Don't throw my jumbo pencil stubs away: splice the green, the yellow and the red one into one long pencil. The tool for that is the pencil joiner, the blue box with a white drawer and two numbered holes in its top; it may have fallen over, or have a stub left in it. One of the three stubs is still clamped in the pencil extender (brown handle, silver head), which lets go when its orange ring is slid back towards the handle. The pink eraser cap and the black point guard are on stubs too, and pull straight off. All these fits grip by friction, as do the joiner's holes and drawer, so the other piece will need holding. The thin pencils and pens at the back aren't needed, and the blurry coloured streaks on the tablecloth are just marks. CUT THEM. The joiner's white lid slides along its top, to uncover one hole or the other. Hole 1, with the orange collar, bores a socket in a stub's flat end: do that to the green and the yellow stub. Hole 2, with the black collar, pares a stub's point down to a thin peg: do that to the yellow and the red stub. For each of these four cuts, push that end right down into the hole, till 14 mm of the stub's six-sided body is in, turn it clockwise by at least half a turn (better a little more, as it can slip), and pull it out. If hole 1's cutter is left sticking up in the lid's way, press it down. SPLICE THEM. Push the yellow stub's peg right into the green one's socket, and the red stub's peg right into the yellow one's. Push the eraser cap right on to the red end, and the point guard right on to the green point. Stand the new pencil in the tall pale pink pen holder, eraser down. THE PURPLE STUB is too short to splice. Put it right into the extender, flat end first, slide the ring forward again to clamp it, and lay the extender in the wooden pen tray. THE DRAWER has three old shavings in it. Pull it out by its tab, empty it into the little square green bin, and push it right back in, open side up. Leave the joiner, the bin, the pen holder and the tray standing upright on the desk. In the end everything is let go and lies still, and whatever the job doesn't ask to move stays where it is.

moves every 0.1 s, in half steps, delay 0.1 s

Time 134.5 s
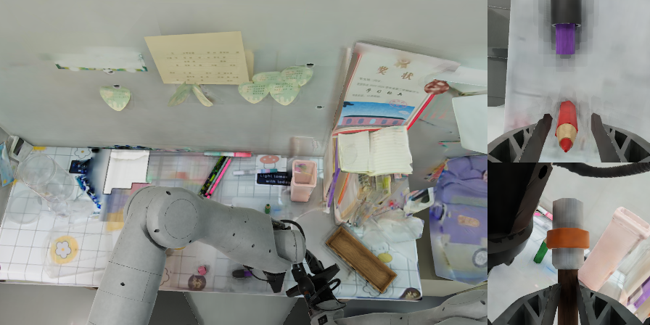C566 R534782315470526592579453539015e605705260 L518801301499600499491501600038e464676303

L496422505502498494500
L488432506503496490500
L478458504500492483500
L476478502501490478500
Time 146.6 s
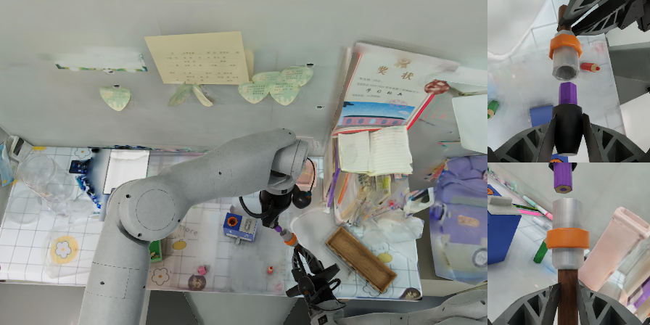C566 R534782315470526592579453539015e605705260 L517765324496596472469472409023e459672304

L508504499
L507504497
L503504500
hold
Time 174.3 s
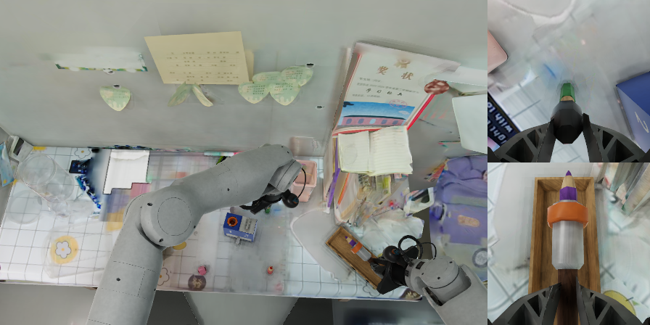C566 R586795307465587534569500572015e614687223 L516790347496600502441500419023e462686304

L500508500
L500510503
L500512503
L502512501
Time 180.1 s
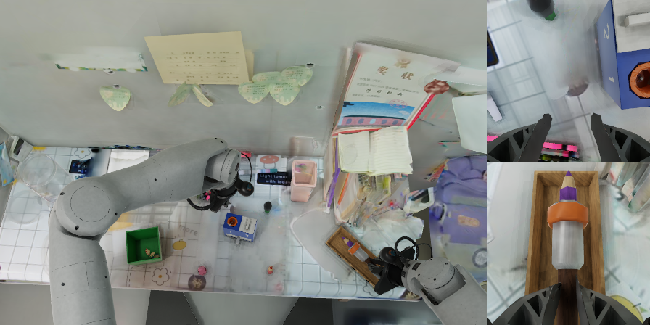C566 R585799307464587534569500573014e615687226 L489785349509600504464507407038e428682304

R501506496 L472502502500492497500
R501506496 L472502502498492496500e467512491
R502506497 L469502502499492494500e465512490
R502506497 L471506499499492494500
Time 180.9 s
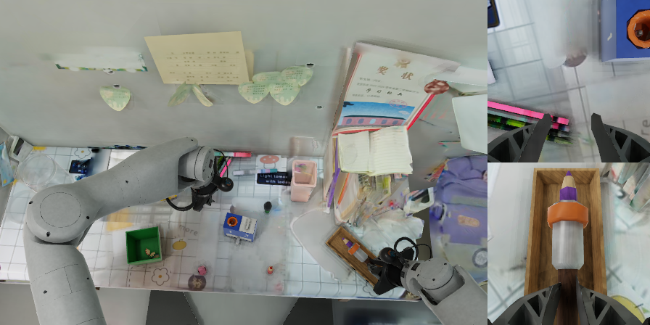C566 R585800307464587534569500573014e615687227 L478786351514599505474508404038e417683301

R502504497 L482506497497494498500
R501506496 L477508498498494496500
R501506496 L469508502498492496500
R502506497 L468508499498490496500
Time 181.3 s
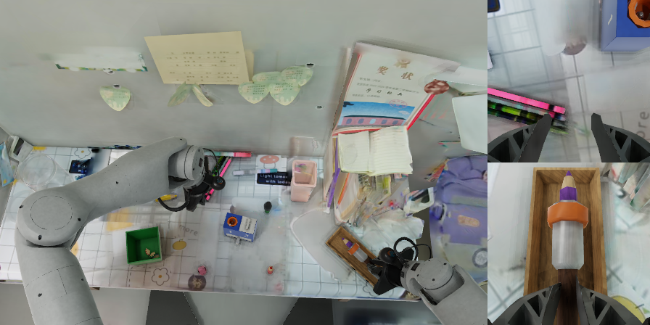C566 R585800307464587534569500573014e615687227 L473786351516599504479508403038e413684299

R502506497 L470506501498490496500
R502506497 L470506498498492496500
R501506496 L471506499498492496500
R502506497 L478506499498494496500
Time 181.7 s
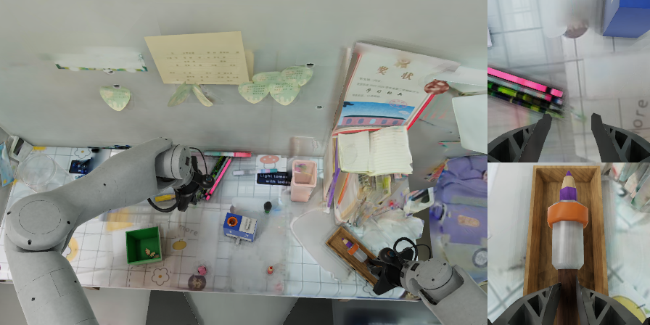C566 R585801307464587534569500573014e615688228 L467787351519598505485507401038e409684297

R501506496 L480508500498494496500
R502506497 L474508501498492496500
R501506496 L469508502498492496500
R502506497 L469508502498492496500
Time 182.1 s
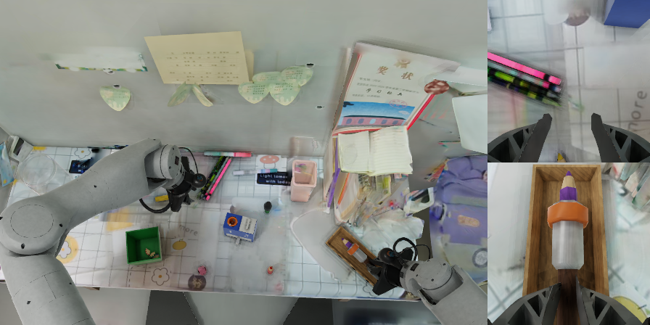C566 R585801307464587534569500573014e615688228 L463788352521598504489507401038e406685295

R502506497 L469508502498492496500e477516484
R502506497 L469508502498490496500e477516484
R501506496 L469510502498490496500
R501504496 L478508499500494497500
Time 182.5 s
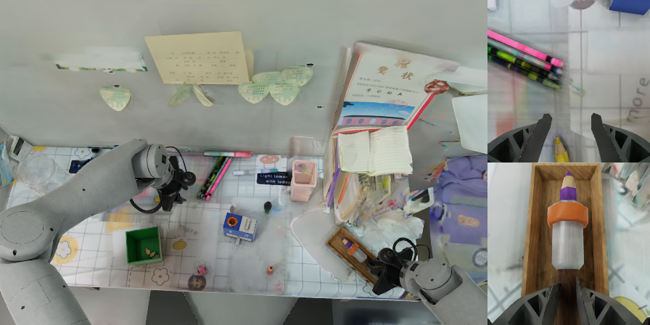C566 R585802307464587534569500573014e615688229 L457789352524597505495506400038e402687292

R502504497 L480506500500494497500
R502506497 L478508499498494496500
R502506497 L472510502498492496500
R502506494 L469512502498492496500
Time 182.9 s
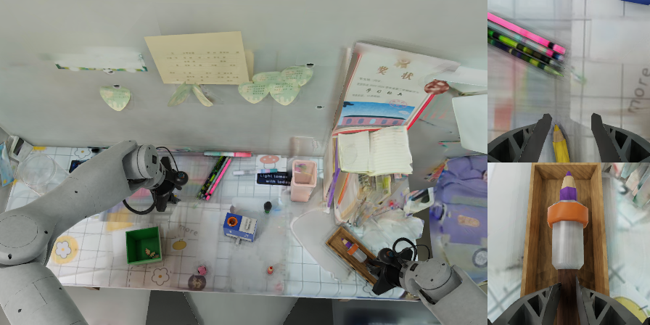C566 R585802307464587534569500573014e615688229 L453790353526597506499506400038e399688290

R501506496 L469510502496492495500
R501506496 L467510501496492495500
R502504497 L469510502498492496500
R504504495 L471512499498492496500
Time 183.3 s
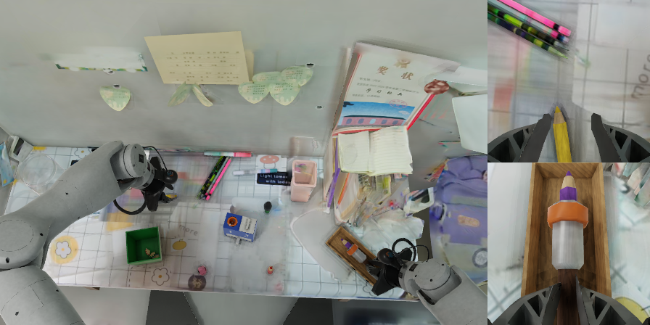C566 R584803307464587534569500573014e615688230 L447792353528596506504505400038e397689288

R502504497 L478510499497494498500
R502506497 L480508500497494498500
R502506497 L482508502500494497500
R502506494 L480510500500494497500
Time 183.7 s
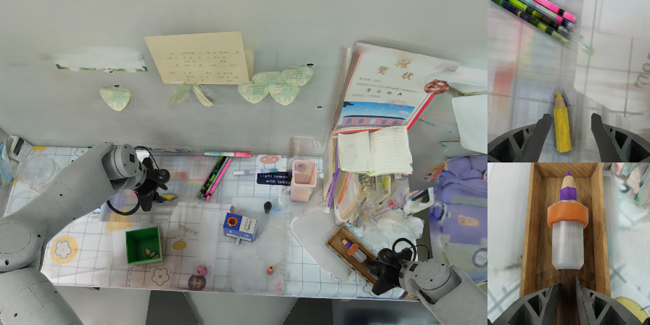C566 R585803307464587534569500573014e615688230 L443793354530595506508503400038e396690287

R501504496 L481508499497494498500
R501504496 L483506500497494498500
R502504497 L486506499
R502504497 L486508499498496499500
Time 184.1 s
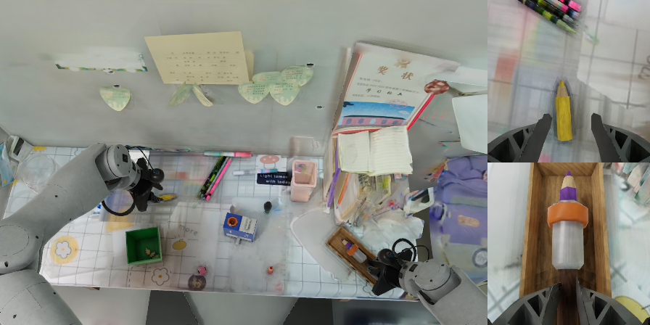C566 R585803307464587534569500573014e615688230 L439794354531595506512502401038e395691286

R502504497 L487508498
R501504496 L488506499498498499500
R501504496 L488504499500498497500
R501504498 L488506499500496497500
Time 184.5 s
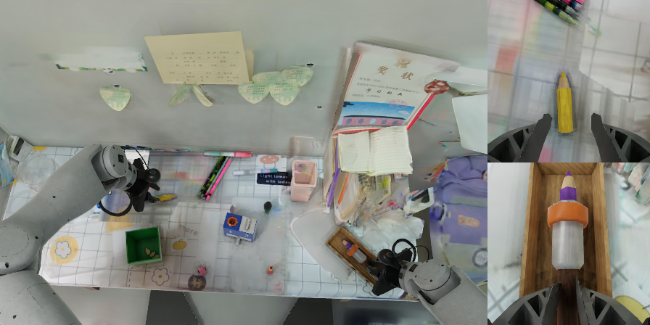C566 R585804307464587534569500573014e615688230 L437795354532594506513502401038e395691286

L488506499
R502502497 L490506500498496499500
R502502497 L490504500
R501502498 L491506499
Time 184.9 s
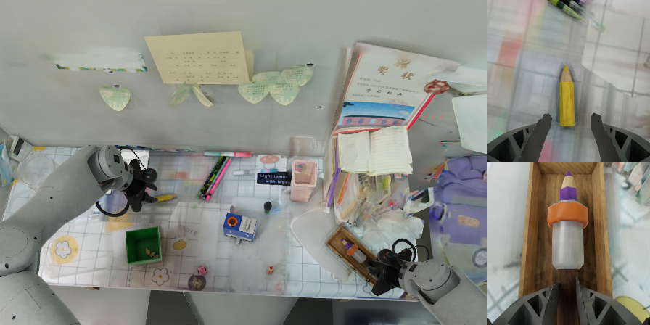C566 R585804307464587534569500573014e615688230 L435796355533594507515502401038e395692285

R502504497 L491506499498498499500
R502504497 L490506497497496498500
R501502496 L488504499
R501502498 L491504499
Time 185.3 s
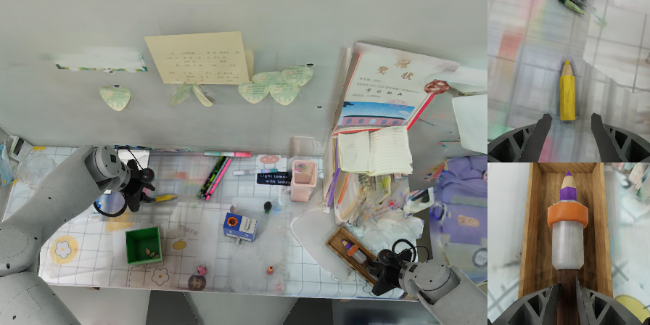C566 R585804307464587534569500573014e615688231 L434796355534594506517501401038e394693285

L496504499
hold
hold
hold
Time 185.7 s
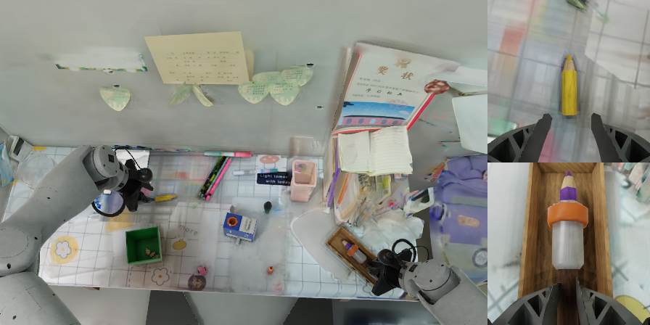C566 R585804307464587534569500573014e615688231 L433797355534594506517500402038e395693285

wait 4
R500500500500500500516 L506510499
R500500500500500500516 L510520500
R500500500500500500513 L507516500
L504514501
L506516502
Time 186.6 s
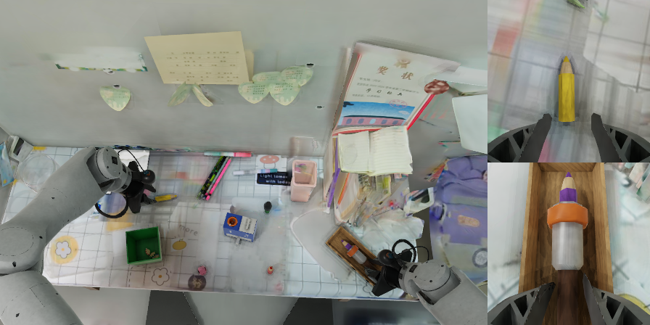C566 R585804307464587534569500573029e615688231 L434799355534594506517500402038e396694286

L507518500
R500492500 L506514499
R500486500 L503510500
R502482501 L503508502
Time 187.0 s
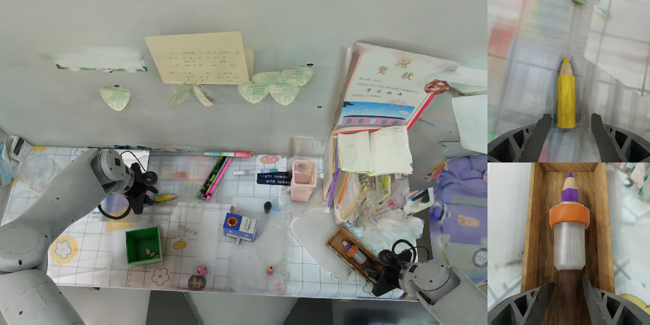C566 R585804306464587533569500573029e615688230 L435802354534594506517500402038e397696287

R500484503 L503508502
R500486503 L503508502
R500486503 L502506501
R502488501 L502504501
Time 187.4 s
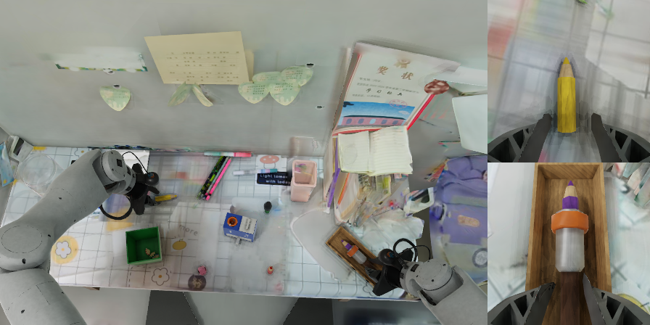C566 R585801306464587533569500573029e615688228 L436804355534594506517500402038e398697287

R502488501 L502504501
R502488501 L502506501
R500488503 L502506501
R500488503 L502506501
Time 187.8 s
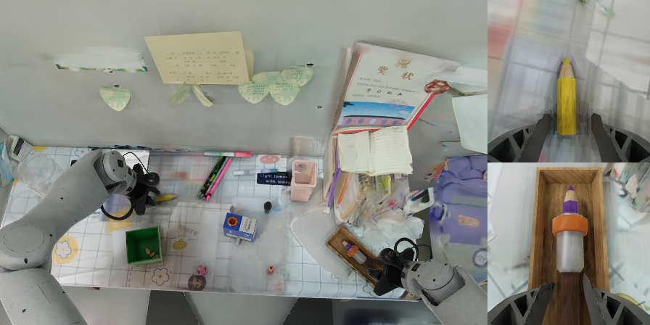C566 R585799306464587533569500573029e615687226 L436805355534594506517500402038e398697288

R502488501 L502504501
R503488502 L502504501
R503488502 L502506501
R502488501 L502506501
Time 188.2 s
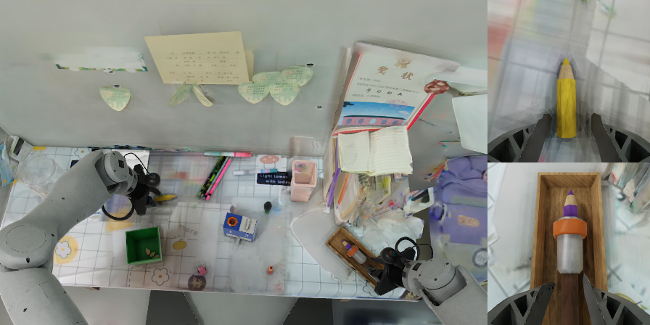C566 R585797306464587533569500573029e615687225 L436805355534594506517500402038e399698288

R502488501 L502506501
R502490501
R503494502
hold
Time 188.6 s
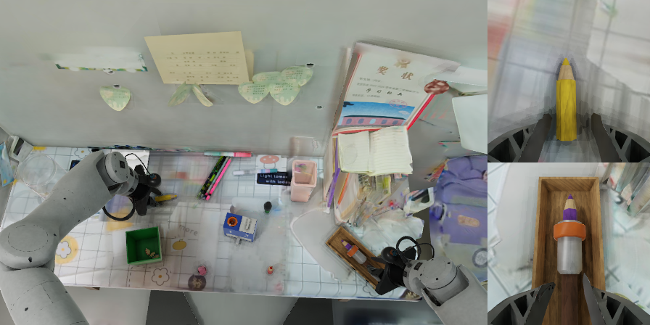C566 R585796306464587533569500573029e614687224 L437806355534594506517500402038e399699288

hold
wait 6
R488496503502496501500 L500500500500498500462
R476490505504492501500 L500500500500498500462
R470488508506490502500 L500500497500500500477
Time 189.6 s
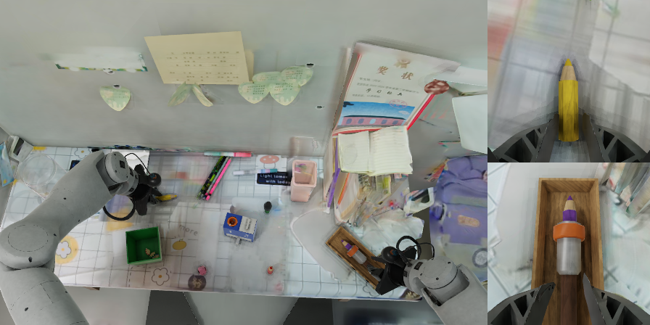C566 R584795307464587534568500574029e614687223 L437806355534594507518500402019e399699288

R469488509506490502500 L500500497500500500486
R470488508504490501500 L498500499500500500486
R467488508506488502500 L498500499500500500486
R478492506503492502500
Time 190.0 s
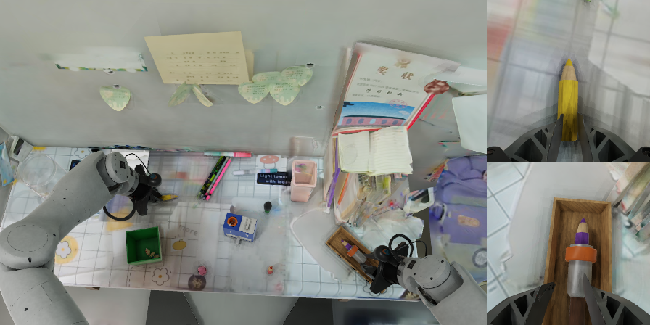C566 R578793308461585534562497578029e614687224 L437806355534594507518500402015e399699288

R479492505503492502500
R473490507504490501500
R467488508504490501500
R467488508505490504500
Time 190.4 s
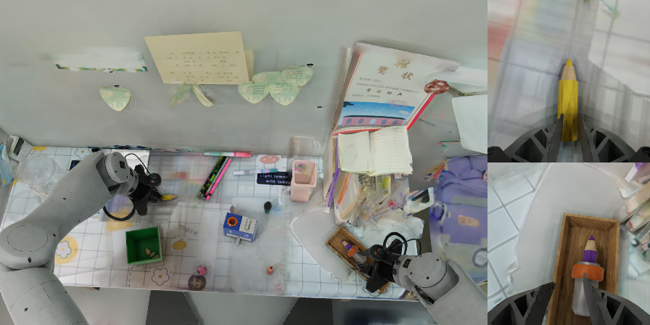C566 R574791309458584534558496581029e614687224 L437806355534594507518500402015e399699288

R470488508506490502500
R470488508504488501500
R476492505503492502500
R478492506503492502500
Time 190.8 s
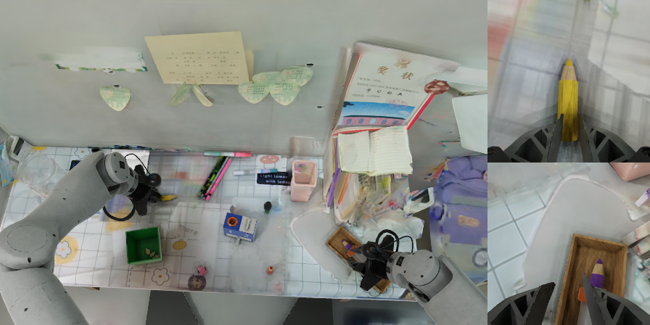C566 R569789310455583534552494585029e615687226 L437806355534594507518500402015e399698288

R474492506504492501500
R466488505506490502500
R465488507506490502500
R469488509506490502500
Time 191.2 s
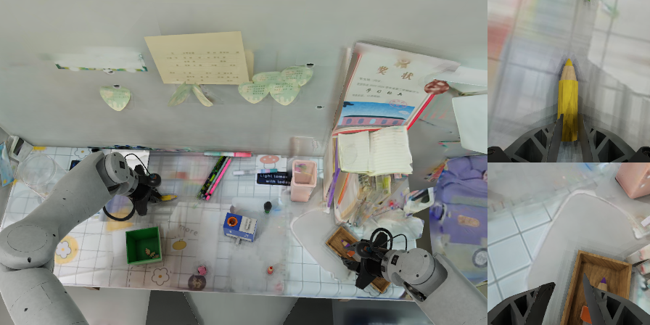C566 R564787311453582534548491587029e615687227 L437806355534594507518500402015e399698288

R467486508506488502500
R470488508506488502500
R468488507506490502500 L500496500
R468488507506490502500 L501490498
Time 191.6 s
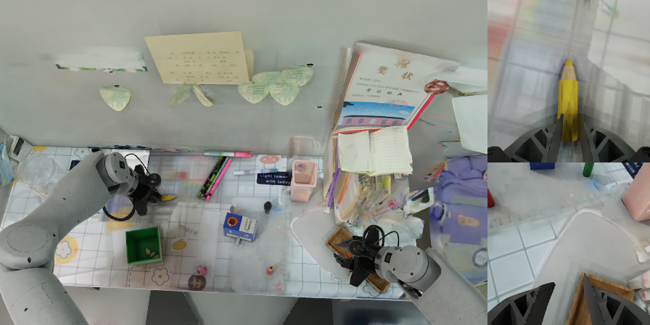C566 R559785313450580534542488590029e615687229 L437806355534594507518500402015e399698288

R468488507506490502500 L500484500
R468488507506490502500 L500482503500502500490
R468488507508490503500 L500484503
R470488508508490503500 L502484501
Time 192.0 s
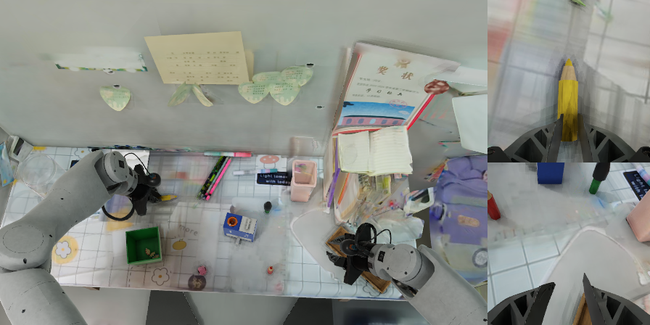C566 R554783314447578534536485592029e615687231 L437804354534594506517500402015e398697287

R471488506506490502500 L503484500500500497490
R468488507506490502500 L503482500
R467486508506490502500 L506482499500502497490
R468488507506490502500 L507482500
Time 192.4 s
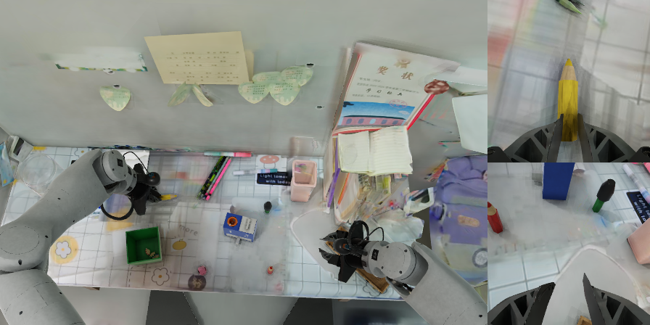C566 R548781315444576533530481593029e615687233 L437802354535593505517499401015e397696287

R468486507508490503500 L507482500500504497490
R472490504506492502500 L506484502
R472490504506492502500 L507484500501504496490
R471490506506490502500 L512484497499504494490
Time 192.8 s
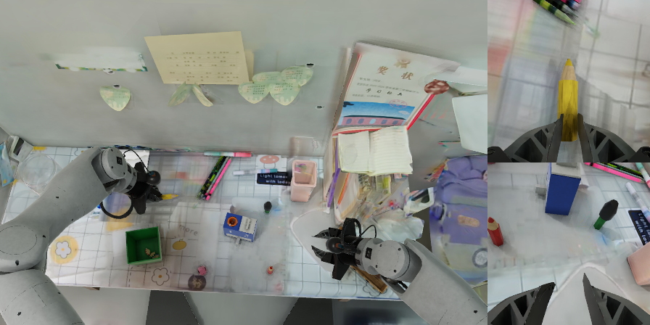C566 R543779316442574533525478594029e615688235 L439799353537593504514498401015e397695287

R468488507506490502500 L512484494499504494490
R468486507507490500500 L515482496499506494490
R468486507507490500500 L514482495499506494490
R469488505506490502500 L514482498499504494490
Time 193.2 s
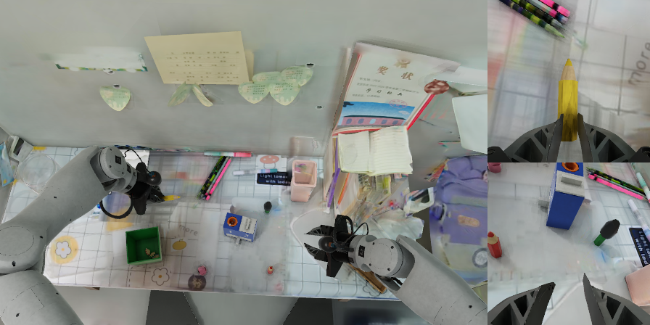C566 R538777318439572533519473594029e614688238 L441796352541591501510497401015e396694286

R469488505508490503500 L515482496497504493490
R468488507508490503500 L515482496499506494490
R468488507506490502500 L515482496499506494490
R468488507506490502500 L516482495499506494490
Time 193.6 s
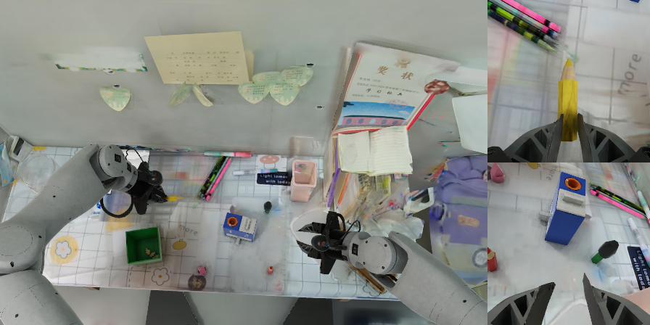C566 R532774319437570532514469594029e614688241 L444794350544590498506495400015e396693286

R468488507508490503500 L514484495499504494490
R470488503508492503500 L514484495499504494490
R470488503506492502500 L514482495499506494490
R468488504506490502500 L516482495499506492490
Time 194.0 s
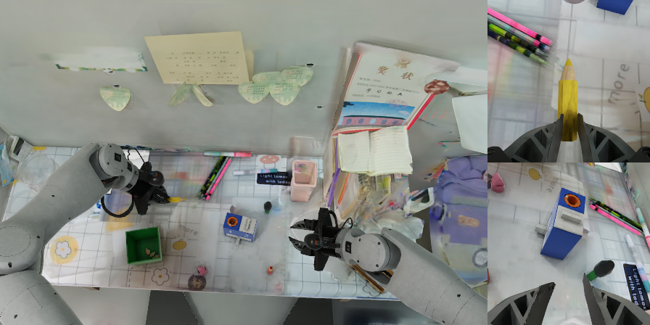C566 R527772320434568532509465593029e613688244 L446791348547588496502494400015e396693286

R468488507508490503500 L517482497499506492490
R469488505508492503500 L514484495499504494490
R471488506506492502500 L516484495499504494490
R474490501504492501500 L514484495499504494490
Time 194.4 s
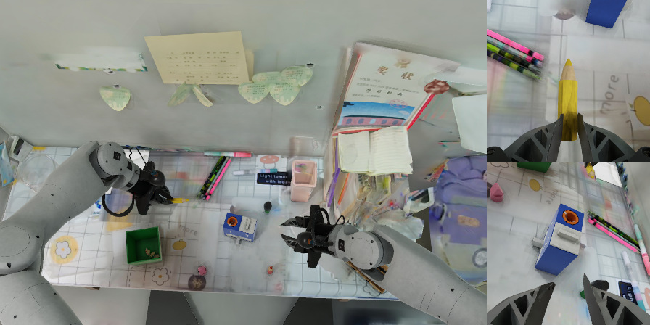C566 R522770322431566531504460592029e613688248 L449788347551586493498493400015e395692286

R475490504506492502500 L511486498499504494490
R472490504506492502500 L512486497499504494490
R469488505509490501500 L512484497499504494490
R471488506509490501500 L515484496499506494490
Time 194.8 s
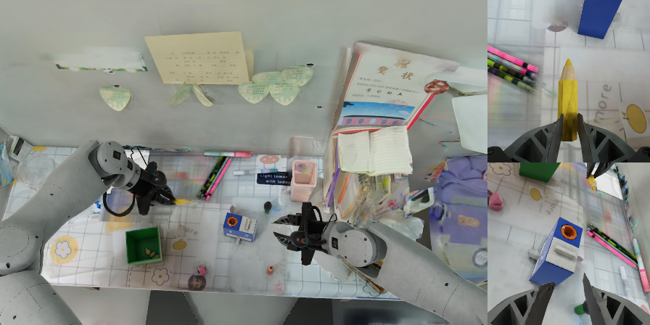C566 R517768322429564530499457590029e612688251 L452786346553584490495492400015e395692286

R469488505506492502500 L515484496499506494490
R468488507506492502500 L515484496499504494490
R476492505506494502500 L510486500
R478492504506494502500 L511488498501504496490
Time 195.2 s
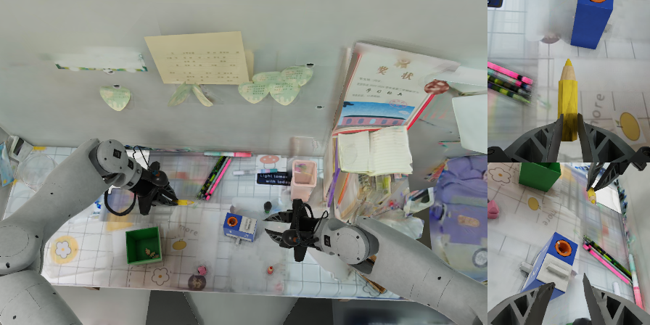C566 R512766324427562530495452588029e610688255 L454784344556582488491491401015e396692286

R475490504506492502500 L512486497500504493490
R469488505508490503500 L514484495499504494490
R470488508508492503500 L512486494499504494490
R469490505508492503500 L514486495499504494490e500508497
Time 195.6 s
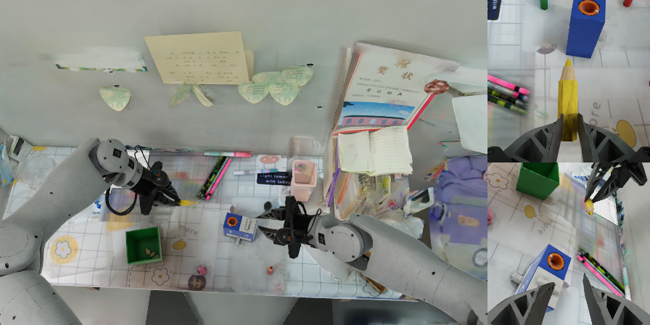C566 R507764325425559529491448585029e609688258 L456781343558580486488492401015e395692286

R469490505509490501500 L514486495499504494490
R473492503506492502500 L512490494499504494490
R473490503506494502500 L510490493499504494490
R472488504508492503500 L513488492499504494490
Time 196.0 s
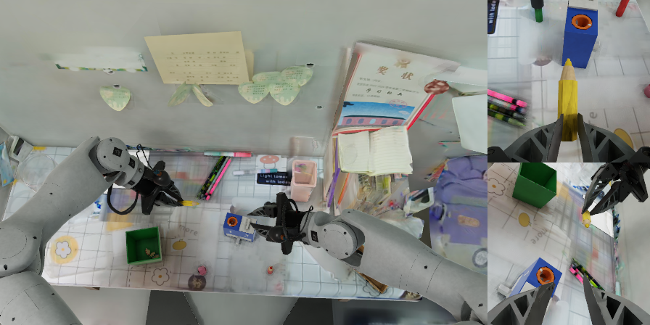C566 R502762326423557528488443581029e607689262 L458779342561578484485492402015e395693286

R469488505509492501500 L514486491499506494490
R469490505509492501500 L516484492497506493490
R469490502508492503500 L515484493497504493490
R470490503508492503500 L515486496500504493490
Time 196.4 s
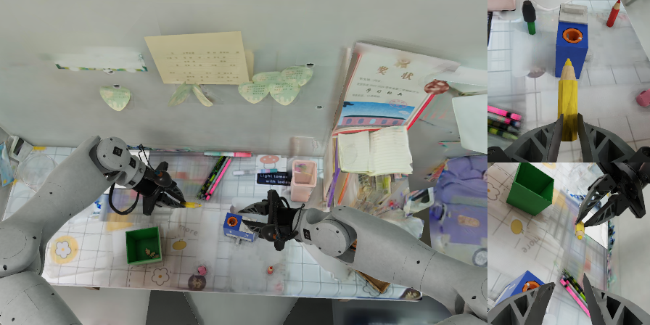C566 R496760327421554528484438577029e606689266 L461776340563575481481491402015e395693286

R482494502504494501500 L510492497
R482496502503496502500 L512490494498504496490
R476494502504494501500 L513488492499506494490
R473494503504494501500 L515486493500506493490
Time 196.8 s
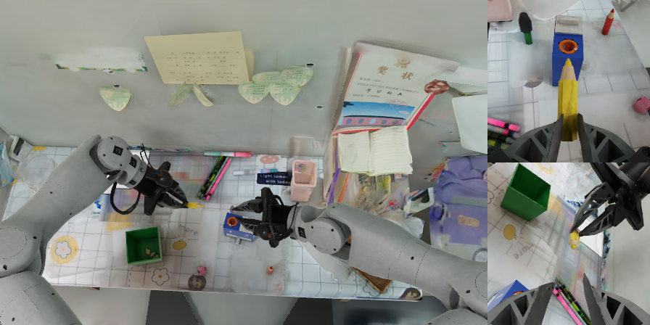C566 R492758328419553527482435574029e604689268 L463774339565573479478492403015e395693286

R476494502504494501500 L514488495499504494490
R479496505506496502500 L512488494499504494490
R480496503503496502500 L515490493499504494490
R483498500502496501500 L512490494
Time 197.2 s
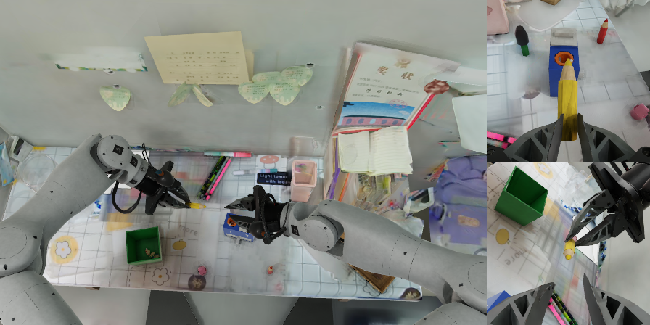C566 R488757330418551526480432571029e602689272 L465772338567571477474493404015e396693286

R486498499502496501500 L509492494498502496490
R487500501 L508490496498502496490
R488502499 L508492499499502494490
R488504499 L510492497
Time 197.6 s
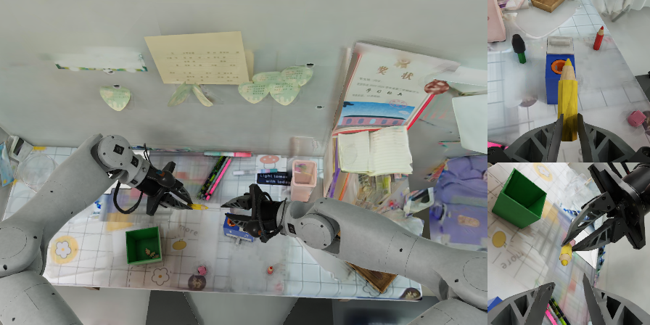C566 R486757330418551525479431570029e601689273 L466771337568569475473493404015e396693286

R490506500 L510494497500502497490
R492504501 L510492497500504497490
R493504500 L510492497
R491504499 L510492497500502497490
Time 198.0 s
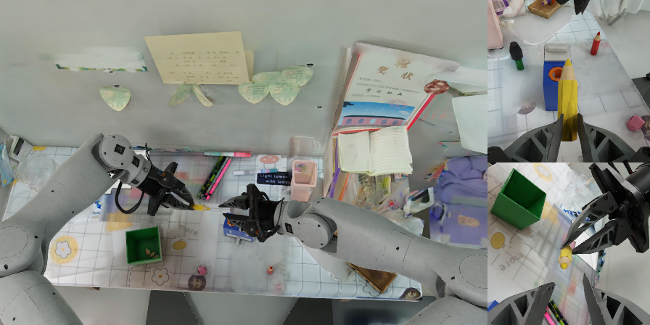C566 R485757330418551525479431570029e600690275 L468770336569567474471493405015e396693286

R491504499 L508490496499502494490
R490504500 L508490496
R490504500 L507494497500502497490e505490506
R490504500 L508492496500502497490e505490506
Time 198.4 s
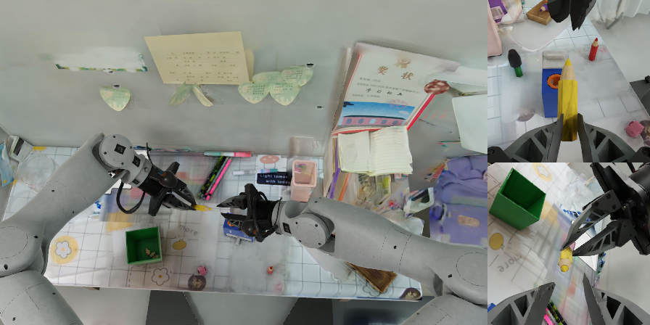C566 R483758331418551525479431570029e599690276 L469768335571565473469494405015e396693287

R491504499 L508492499500504497490
R493504500 L507492500
R496504499 L503496502
hold
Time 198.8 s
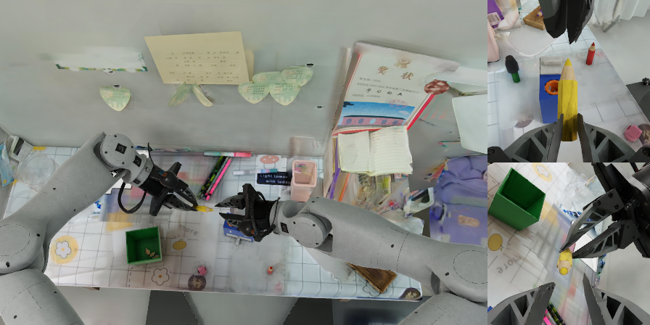C566 R482758331418551525479431570029e598690276 L470767335571564471467494406015e397692287

R497500498
R495500496
R495500496
R497500498
R497500498
R497500498
R497500498
R497500498
R497500498
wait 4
R486512502502500501500
R473520507
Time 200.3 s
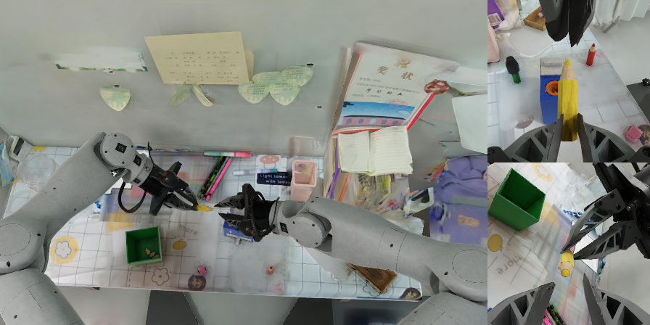C566 R481759331417550525480431570029e597691277 L470767335571564471467494406015e397692288

R480518503
R484514505
R481514509503502500500
R481514506
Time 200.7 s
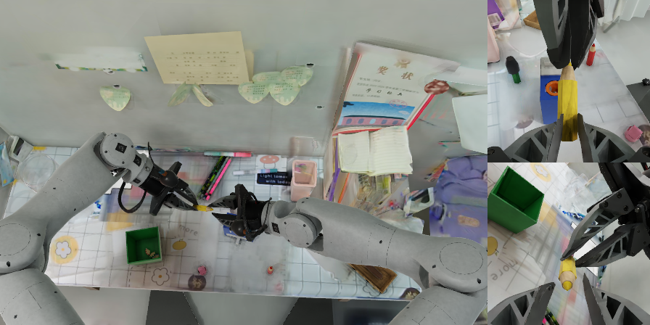C566 R477762332417550526480431569029e594693280 L470767335571564471467494406015e397692288

R492510504
R494508505
R491508506
R489508505
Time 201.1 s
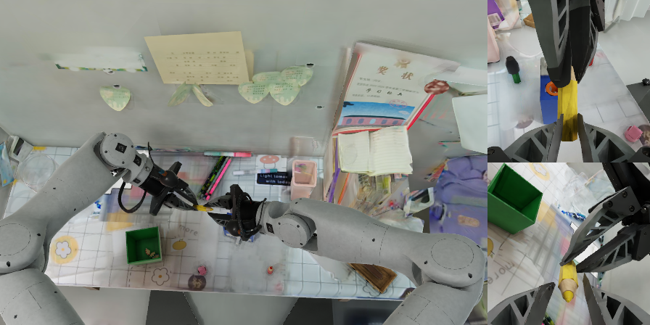C566 R474764333417549526480430569029e592694282 L470767335571564471467494406015e397692288

R491508506
R491506506
R492506504
R496504502
